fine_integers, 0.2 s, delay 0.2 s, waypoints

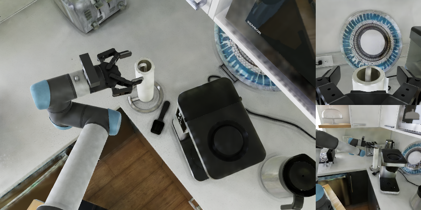R 676 35 320, 68 -70 -21, -72 -70 0, 85. Camera 365 -153 1147, 26 9 -96, 34 -94 0
67640,3509,32043,19555,-8263,15816,8495

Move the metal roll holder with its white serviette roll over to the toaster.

68628,2614,31716,19554,-8239,15748,8495
